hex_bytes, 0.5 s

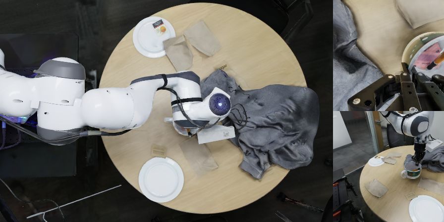R 140 1292 121, -5 100 -3, -98 -5 -17, 7. Camera 1381, 0 99 12, 100 0 0

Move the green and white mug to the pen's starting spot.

8047FC87B7F4801807FFC
